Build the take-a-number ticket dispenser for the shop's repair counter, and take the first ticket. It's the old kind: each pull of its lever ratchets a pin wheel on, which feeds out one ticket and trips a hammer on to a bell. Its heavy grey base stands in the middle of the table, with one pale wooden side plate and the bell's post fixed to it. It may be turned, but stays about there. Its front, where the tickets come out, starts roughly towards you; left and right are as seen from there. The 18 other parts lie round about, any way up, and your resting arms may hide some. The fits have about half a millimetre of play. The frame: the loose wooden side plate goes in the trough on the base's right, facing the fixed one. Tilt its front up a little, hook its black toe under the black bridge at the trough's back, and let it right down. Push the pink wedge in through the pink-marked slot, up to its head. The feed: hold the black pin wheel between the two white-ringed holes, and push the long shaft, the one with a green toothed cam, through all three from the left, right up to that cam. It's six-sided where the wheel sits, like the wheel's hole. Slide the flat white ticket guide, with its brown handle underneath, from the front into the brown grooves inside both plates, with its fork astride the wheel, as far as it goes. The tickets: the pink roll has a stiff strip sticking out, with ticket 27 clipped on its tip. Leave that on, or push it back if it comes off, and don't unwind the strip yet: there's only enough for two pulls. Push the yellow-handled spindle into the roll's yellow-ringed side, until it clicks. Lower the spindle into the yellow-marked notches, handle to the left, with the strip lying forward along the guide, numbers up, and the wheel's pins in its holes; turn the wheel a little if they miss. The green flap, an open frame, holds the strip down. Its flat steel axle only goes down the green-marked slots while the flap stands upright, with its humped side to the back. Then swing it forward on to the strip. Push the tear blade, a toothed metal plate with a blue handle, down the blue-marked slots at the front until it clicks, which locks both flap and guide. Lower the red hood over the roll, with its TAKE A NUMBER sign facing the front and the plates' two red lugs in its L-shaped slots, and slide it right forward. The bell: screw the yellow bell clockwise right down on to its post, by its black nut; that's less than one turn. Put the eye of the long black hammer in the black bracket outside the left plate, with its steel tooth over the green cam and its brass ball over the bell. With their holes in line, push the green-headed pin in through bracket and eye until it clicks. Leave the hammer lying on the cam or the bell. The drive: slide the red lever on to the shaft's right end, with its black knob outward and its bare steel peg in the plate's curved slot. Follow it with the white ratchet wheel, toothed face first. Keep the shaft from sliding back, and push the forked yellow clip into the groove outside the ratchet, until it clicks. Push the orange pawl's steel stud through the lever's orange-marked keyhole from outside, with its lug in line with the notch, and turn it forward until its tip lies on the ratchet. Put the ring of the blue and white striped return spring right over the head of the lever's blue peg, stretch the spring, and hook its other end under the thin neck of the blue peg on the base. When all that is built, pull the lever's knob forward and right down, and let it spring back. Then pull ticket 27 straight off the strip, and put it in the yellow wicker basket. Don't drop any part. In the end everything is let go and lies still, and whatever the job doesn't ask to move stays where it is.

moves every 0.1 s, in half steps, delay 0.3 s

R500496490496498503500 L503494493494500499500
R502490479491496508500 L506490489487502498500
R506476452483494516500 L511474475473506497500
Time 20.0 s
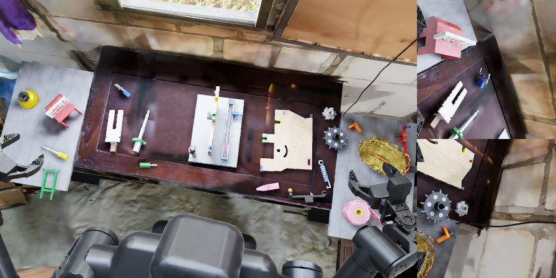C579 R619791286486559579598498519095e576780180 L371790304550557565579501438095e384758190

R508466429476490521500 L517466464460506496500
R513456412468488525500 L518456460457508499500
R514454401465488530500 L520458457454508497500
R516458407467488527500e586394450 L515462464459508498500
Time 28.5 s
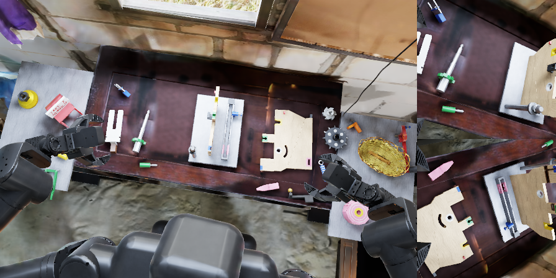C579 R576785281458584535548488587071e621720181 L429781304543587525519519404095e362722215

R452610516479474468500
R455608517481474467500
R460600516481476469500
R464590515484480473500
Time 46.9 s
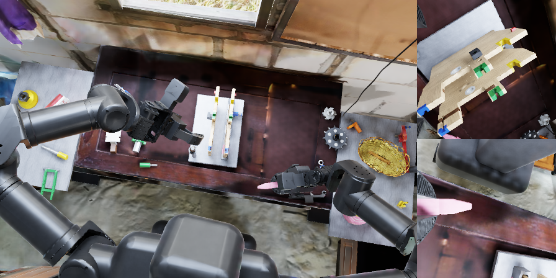C579 R556830276451587496490499600020e622724222 L491791307552583518569472433095e386707276

R449506588500524500490 L493600375543488481500
R456506566500516500490 L491608375541488481500e540646496
R465508546500510502490 L490614371539490482500e560662494
R470518524500506502490 L490610380532492485500e565654480
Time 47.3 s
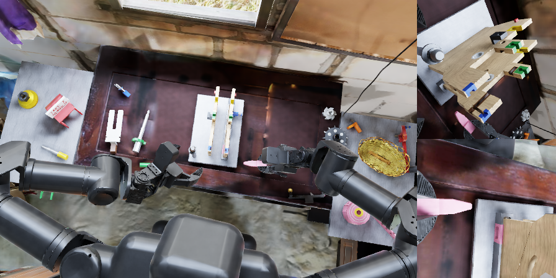C579 R545830294451587504509500600020e617726235 L491804290560563549570488430095e379728266

R470524512 L489602398523494491500e558632464
R475520505 L493576438515496495500
R483512506 L495556464514496497500
R491504506 L496538478510496498500
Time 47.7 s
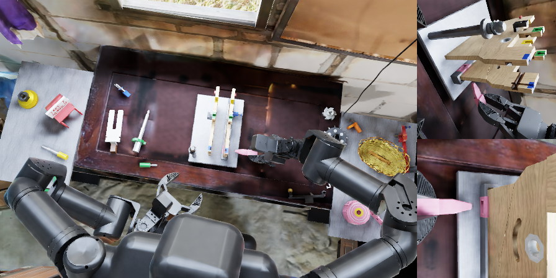C579 R538834300451587507514500599020e612729242 L490821272562542567574498433095e388751264

R495498503 L497526484
R497496505 L497512495e494510481
R497496505 L498504498e491504486
R497496505 L494502499
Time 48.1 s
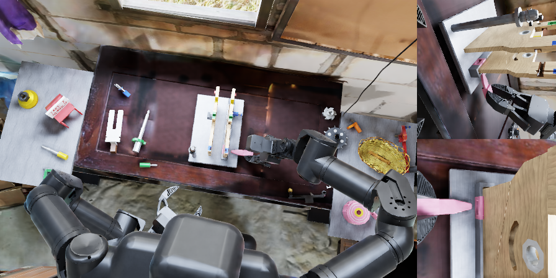C579 R536836300451587506513500599020e611731244 L489829267561536570575501434095e393762260

R497496505 L498502498
R497496505
R496498503
hold
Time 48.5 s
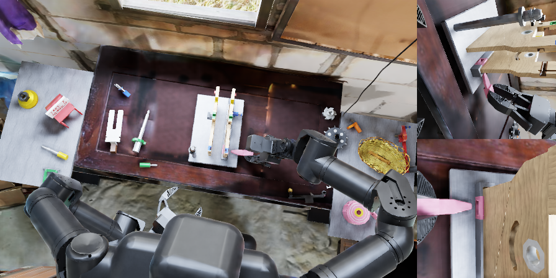C579 R536836301451587507514500599020e611731244 L489829267561536571575501434095e393763258

hold
hold
hold
R496500499
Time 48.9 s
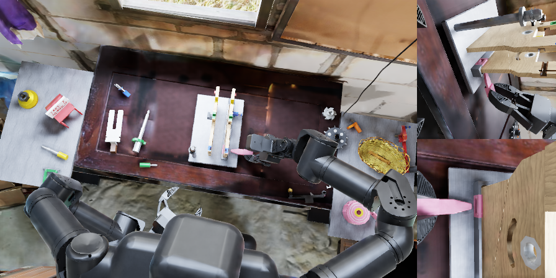C579 R536835301451587507514500599020e610731244 L489830266561536571575501434095e392763258

R490502500
R492502500
hold
R496500501
R492500502
R488500500
R490500500
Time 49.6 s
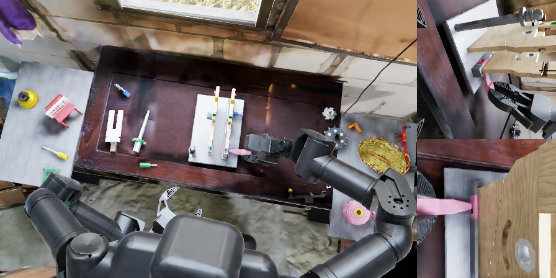C579 R535836301451587507514500599020e610731245 L489830266561536571575501434095e392763258

R492500500
R490498500
R490498502
R492498502
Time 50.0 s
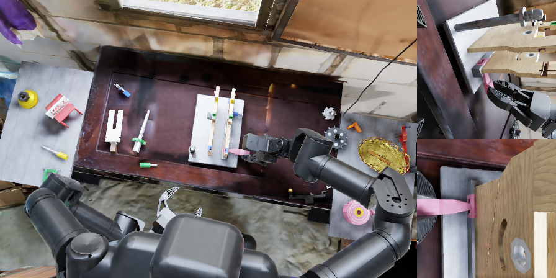C579 R533836301451587507514500599020e609731246 L489830266561536571575501434095e392763258

R494498501
hold
hold
hold
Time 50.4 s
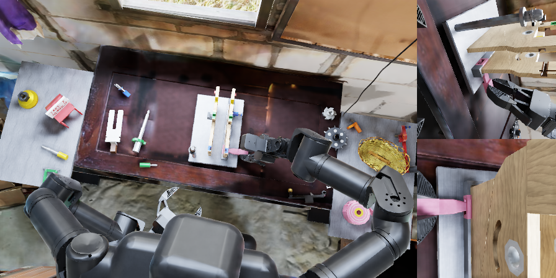C579 R532836301451587507514500599020e608732246 L489830266561536571575501434095e392763258

hold
R488498502
R476498503
R472498504
R476498503502500502490
R482500502
R484500501
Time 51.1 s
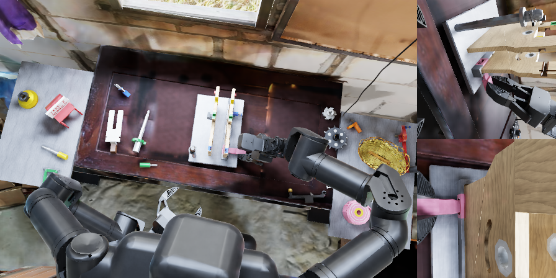C579 R529836302451587507514500599020e607732247 L489830266561536571575501434095e392763258

R486498501
R488498502500500502490
R492498502
R490498502
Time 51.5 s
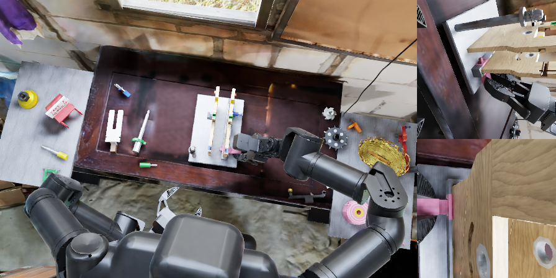C579 R526836302450587508514499599020e606733249 L489830266561536571575501434095e392763258

R488498502
R488498502
R492498502
R496498501
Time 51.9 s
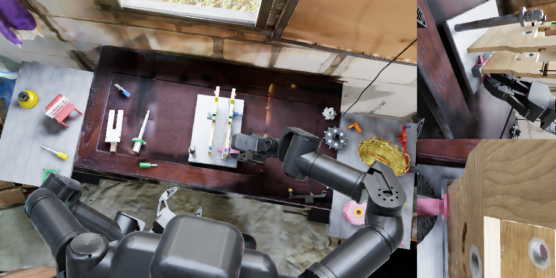C579 R524836302450586508514499599020e605733249 L489830266561536571575501434095e392763258

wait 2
R498498500500500500522
R498498500500500500522
R498500500500498500519
R502502500500500500509
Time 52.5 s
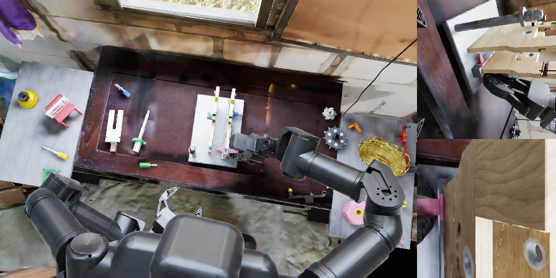C579 R523836303450586508514499599020e605734250 L489830266561536571575501434095e392763258

R506504499
R506504499
R506504499
R506504499
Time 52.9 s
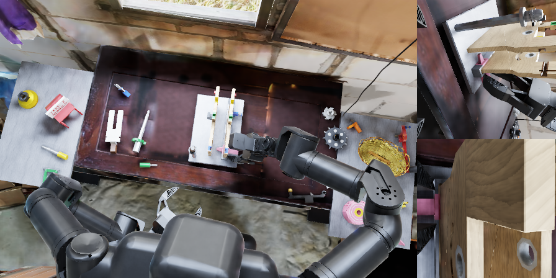C579 R522835303449586508514499599040e605734250 L489830266561536571575501434095e392763258

R508504498
R507504496
R505504497
R506504499
R508504498
R508504498
R506504499
R506504499
R508504498
R508504498
R506504499
R506506499
R508504498
R512496498498500498507 L512500510502500500460
R518486496498500498507 L526500519502500500460
R526472497500500498505 L561494541502502498460
R532462496 L588490560502502498460
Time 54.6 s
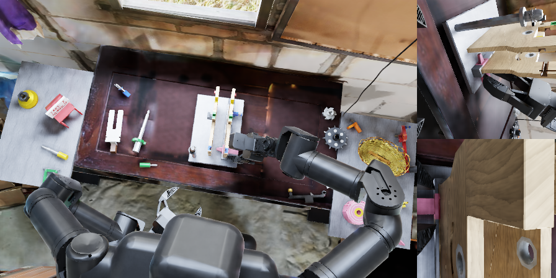C579 R522835303449586508514499599042e605733250 L489830267561536571575501434093e393763258

R553464499499506494500 L602452559508512490465e535502532
R572470504496512491500 L601420545513522483475e521488534
R604482511491522486500 L592400528516526478487
R628492517488530480500 L591390516520530478500
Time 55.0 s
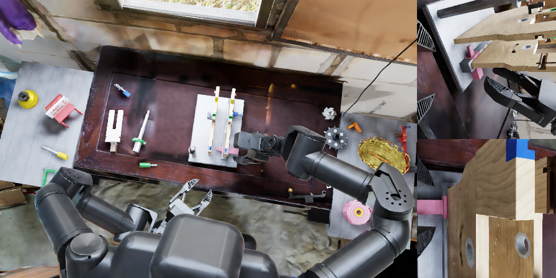C579 R527829302449586508514500599047e608729247 L501829274563535570574501433044e399765263

R641496520487532478500 L586384503522534479500
R639496521487532478500 L583382497524536479500
R641498520487534478500 L577380486527538480500
R641496518487534478500 L573378479529538480500
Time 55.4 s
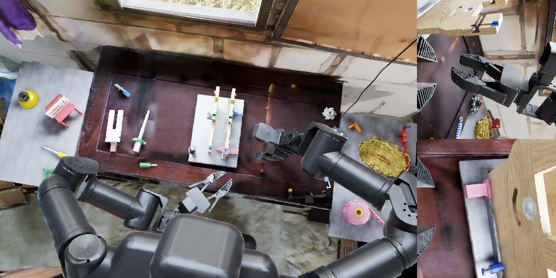C579 R547825305460591509530504595047e613724242 L520810279579518559560501420025e403761270

R642496518487532478500 L567376468535540481500e515464536
R641496518487532478500 L561376461539542482500e517460535
R634498517487532478500 L551380451544544485500
R626498515489530478500 L545380442551548488500
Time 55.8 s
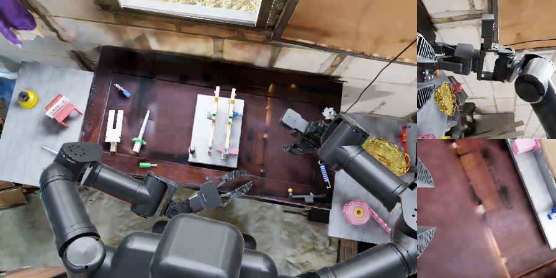C579 R574824309476597508551506586047e615720240 L535787275593497536537511408025e407754278

R609498512490526482500 L533396434557548490500
R598498509491522486500 L523410432564546491500
R579498506493518487500 L513438434567542499500
R566498503494516489500 L506456440572538502500
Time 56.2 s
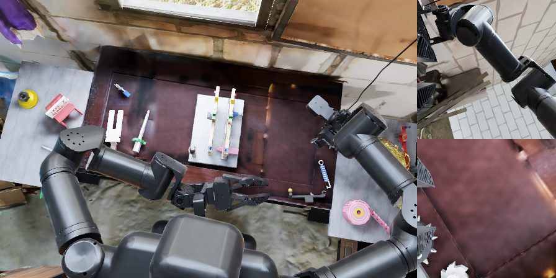C579 R599823313491599504568504573047e614718242 L544764263598482501508539408025e411744286

R543500499494510493500 L501480455577532505500e511422522
R532500497497506495500 L497496468579528506500e507420515
R520502496 L496510493580518510500
R511502496 L496518509580512514500
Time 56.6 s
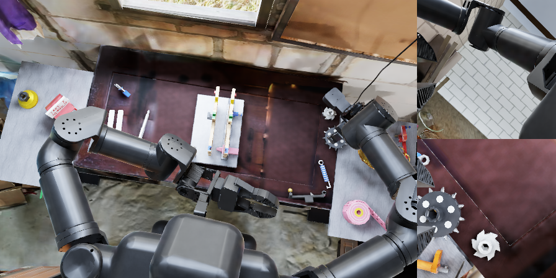C579 R612822315498600500576501565047e612718246 L546754250593491465485578439025e415728293

R507502494 L494518530579504515500
R507502494 L493518546579500515500
R507502494 L489510568577492515500
R507502494 L488500580574484513500
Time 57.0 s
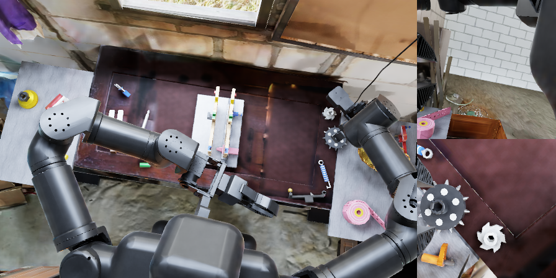C579 R614822315499600500577501563047e611718246 L546758250588522458472596492025e415712294

R507502494 L484486581568480511500
R507502494 L479478576561478510500
R505502495 L477472566550478506500e487464484
R504500497 L476470552542478504500e491474487
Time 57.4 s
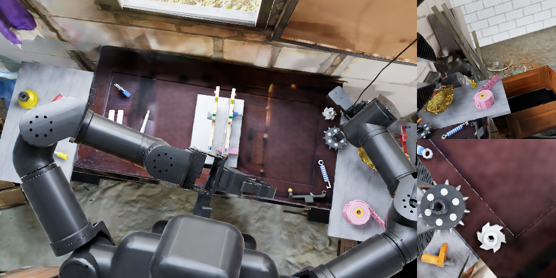C579 R614822315499600500577501563047e611718246 L544760265586548485461583539025e413697292

L479476535531482504500
L480482520523486503500
L486490511515492501500
L491496504509494502500
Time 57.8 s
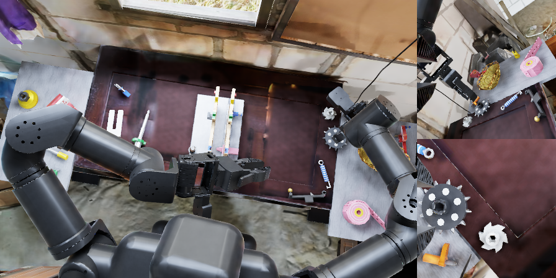C579 R615822315500600499577501563047e611718246 L540755279584551517449564557025e411690289

L496500501
L499500496
Le496506501
hold
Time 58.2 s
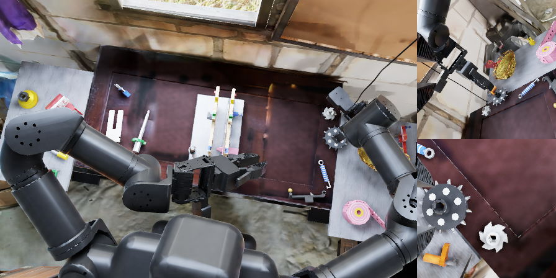C579 R615822315500600499578501563047e611718246 L537753282582550527445558560025e412687288

hold
hold
hold
R500514500
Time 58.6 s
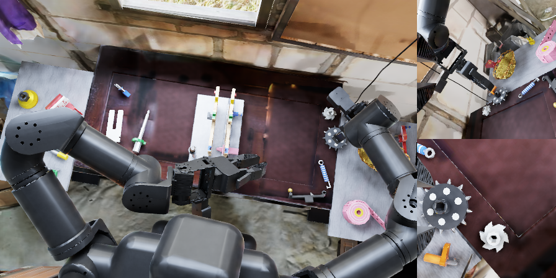C579 R615822315500600499578501563047e611718246 L537752282582550528445558560025e412688288

R500528498
R498540498
R496542501498500498500
R496538501
R494534501
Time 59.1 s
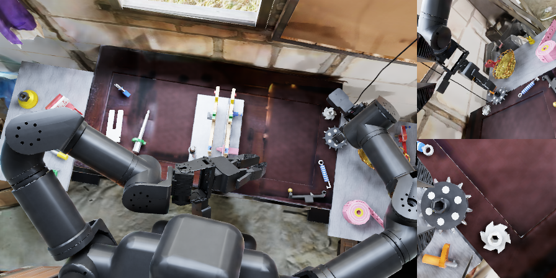C579 R616826314500600499578500563047e611720247 L537753282582550528444558560025e412688288

R498528500
R496524501
R496516503
R495510503
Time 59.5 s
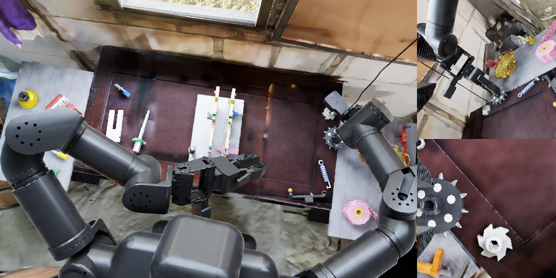C579 R616833314501600498578500563047e608724249 L537753282582550528444558560025e412688288

R495504503
R495502503
R496502503
R496502503
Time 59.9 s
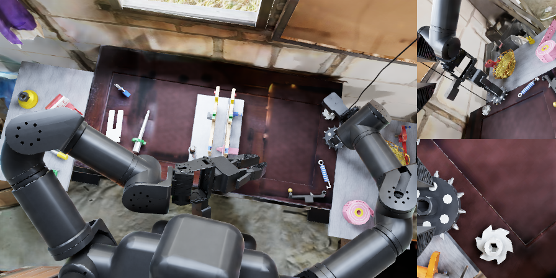C579 R616835314501600498578500563047e608725250 L537753282582550528444558560025e412688288

R495502503
R495500503
R495500503
R496500503
R496500501
R496500501
R496500503
R496500503
R496500503
R496500503502500502460
R496500503502500502460
R496500503500500500462
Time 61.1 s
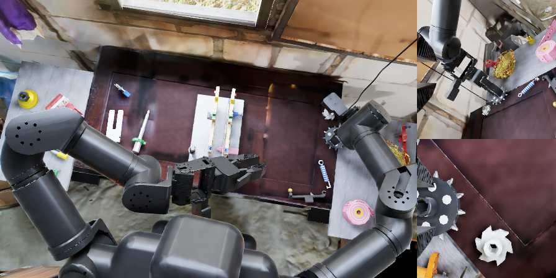C579 R615836314501600498578500563047e608725250 L537753282582550528444558560025e412688288

R496502503500500500479
R496502501500500500479
R498502500500500502479
hold
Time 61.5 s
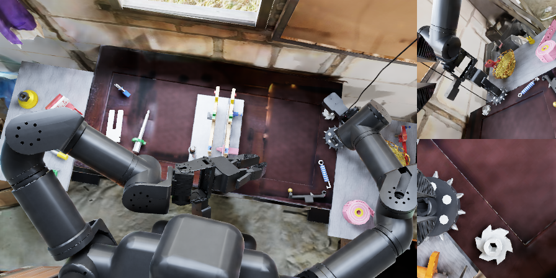C579 R615835314501600498578500563023e608725249 L537753282582550528444558560025e412688288

hold
hold
hold
R498490500 L511506504
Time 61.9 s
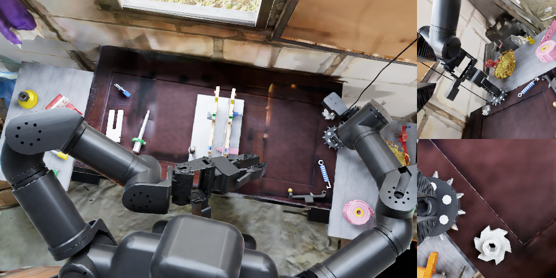C579 R615835314501600498578500563023e608725249 L537753282582550528444558560025e413688289

R498480500 L520512506
R498458502 L530518506
R500442502 L534520507
R485428495509494502490 L526516507
R467422488515490505490 L517510505
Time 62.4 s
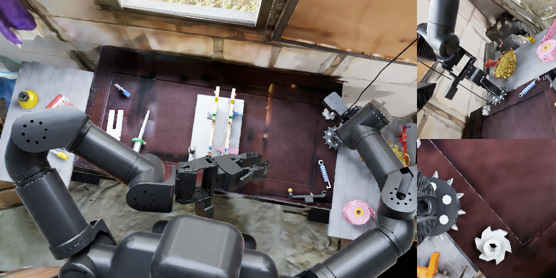C579 R615833314500600498578501563023e609724248 L540754283582550528444557560025e415689290

R437416472527482513490 L508504500
R416410466536476517490 L505500497
R407408456539474521490 L504500497
R404406458541472520490
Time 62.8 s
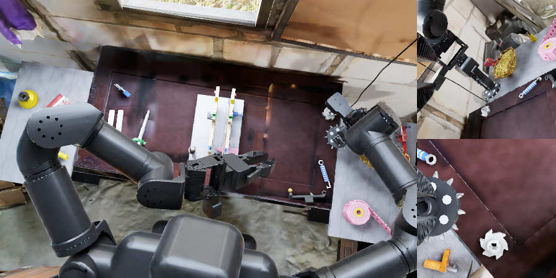C579 R611820311498600506575498566023e616717238 L544757284582550528444557560025e420690292

R408408458540474518490
R405408456540474518490
R407408456540474518490 Le496508501
R409410453540474516490 Le494508501
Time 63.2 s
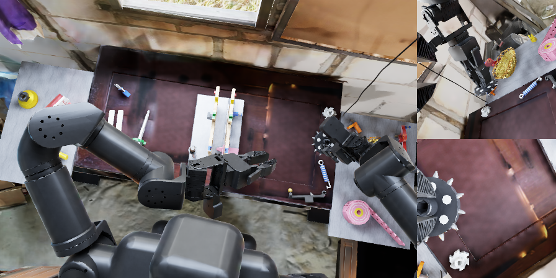C579 R594802303482593530563488576023e624714210 L544757284582550528444557560025e421691292

R415416456538476517490
R420420459534478516490
R435434462527482513490
R442444467525484511490
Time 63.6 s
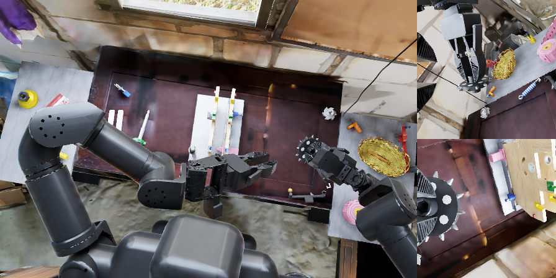C579 R574782293461576552550470581023e622717183 L545757284582550527445558560025e421691292

R456458474518488511490
R463466479514490509490
R475478487509492504490
R484488491507496503490
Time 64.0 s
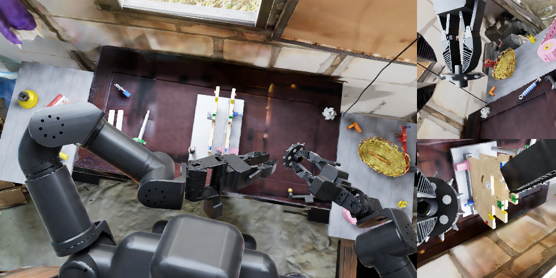C579 R564771287450563559544460580023e617718169 L545757284582550528444558560025e420691292

R491494496
R496498499
hold
hold
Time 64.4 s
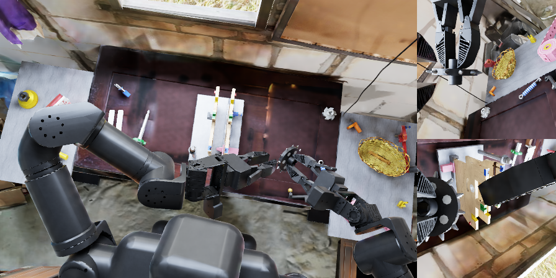C579 R559767285445558561542456580023e615719165 L545757284582550528444558560025e420692292

hold
L511506504
L522512506
L532518508502500502500
L534520507
L532520508
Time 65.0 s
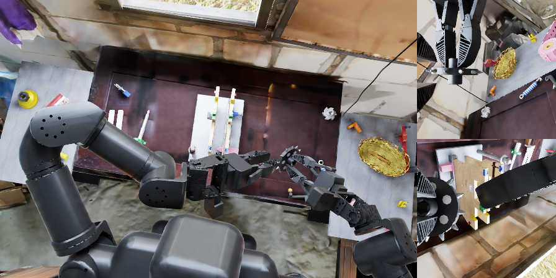C579 R559767284445558561542456579023e615719165 L546758285582550528444557560025e422692293

L528518508
L524514505
L519510504
L513506502
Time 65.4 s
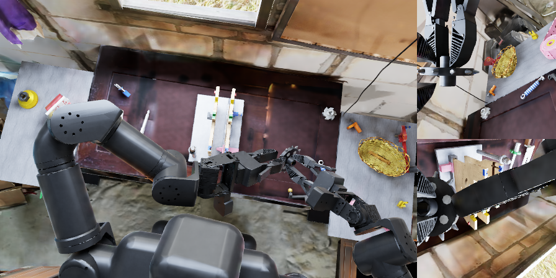C579 R559767285445557561542456579023e615719165 L552761287581551529444556560025e429694294

L510504500
L505504497
L503502495e498510502
Le496510503
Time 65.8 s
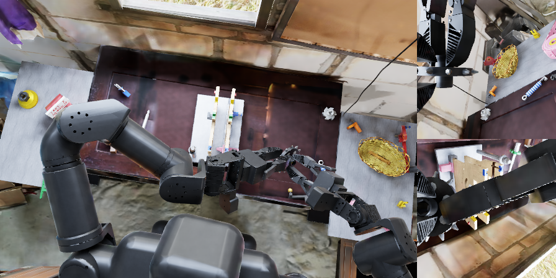C579 R559767285445557561542456579023e615719165 L555763288581551529443556560025e432696295

hold
L500500500500500500476
L500500500500500500476
L500500500500500500483
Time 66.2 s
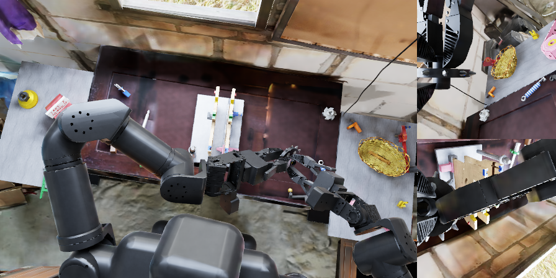C579 R559767285445557561542456579023e615719165 L555764288581551528444556561025e432697295

L500500500500500500491
L500500500500500500491
L500500500500500500491
hold
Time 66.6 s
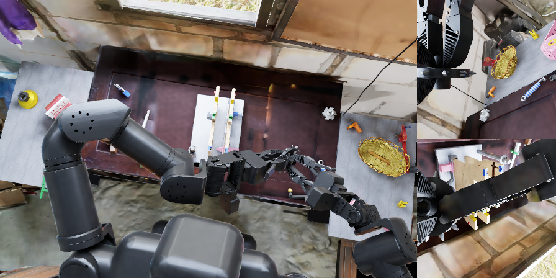C579 R559767285445558561542456579023e615719165 L555764288581551528444556561010e432697295

hold
hold
hold
R500500500500500500522
R500500500500500500522
R502500500500500500520
R502500500500500500509
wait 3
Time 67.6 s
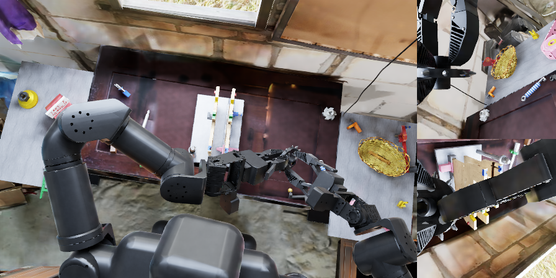C579 R559767285445557561542456579043e615719165 L555764288581551528444556561010e432697295

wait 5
R505494493
R512488487
R517482482
R518478480
R527470470 L500500500494500501491
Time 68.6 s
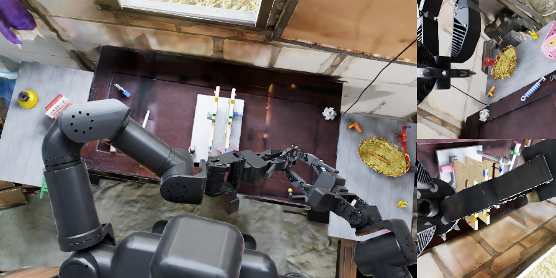C579 R560766284445558561542456580044e614719163 L555764288581551528444556561010e432697295

R533464461504500499500 L500500502486500501491
R528484459531506504500 L503496505471500498491e465524501
R518510460555510507500 L503498505459500498491e460532502
R508532451558512515500 L504496509448498496491
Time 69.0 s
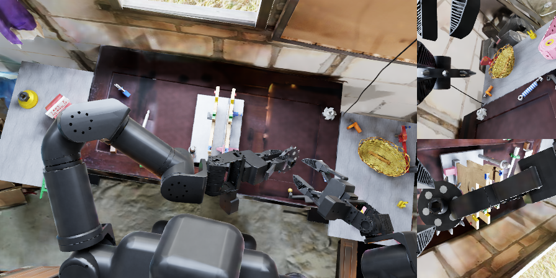C579 R564761278445557560542456580044e607720155 L555764287581552527443558559010e431697295

R507530454558512515500 L504494511442498498491
R508528460556510513500 L503496516442498498491
R509526463553510512500e425614501 L503494516442498498491
R504522481543508510500e434610516 L503498514447498499491
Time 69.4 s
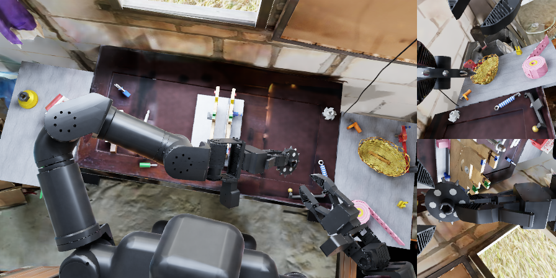C579 R568762270447528580547431555044e591728142 L555765287581558508443573537010e425702296

R501514496537508509500 L503498516451496498491
R489500518521504504500 L502500512459498498491
R483498536507502503500 L504502507463500499491
R482492532 L503502504471500500491
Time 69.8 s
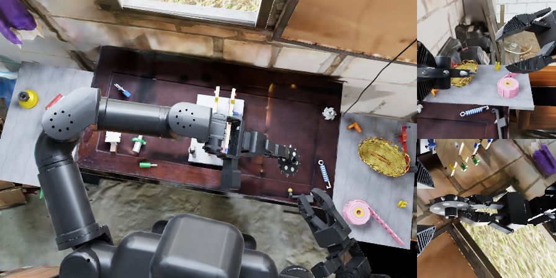C579 R568766263451495587554420526044e578746141 L555764289581556486444582505010e423709296

R486494519 L503502504477498499491
R494496509 L502502500485500499491
R496498503 L502502500490500500491
hold
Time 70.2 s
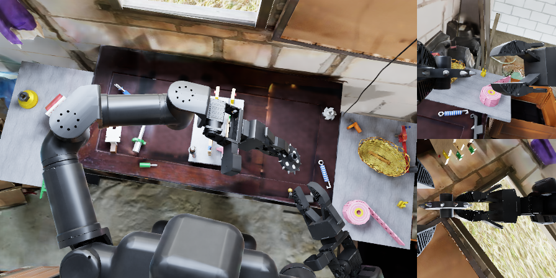C579 R566766268453489587556419520044e575754145 L556764290582551473444582484010e424714296

hold
L501498496
L501498496
hold
